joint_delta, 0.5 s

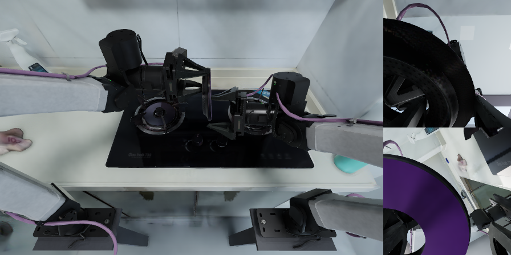R joints 18 70 28 22 -59 100, 244 -72 202, 20 96 -18, -50 -6 -87, 75. L joints -33 91 53 37 60 -89, 269 -44 292, -5 -100 0, 0 0 100, 41. Camera -63 -15 544, 60 0 -80, 0 -100 0

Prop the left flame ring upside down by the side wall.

R500500504500500500497 L500500500500500500459
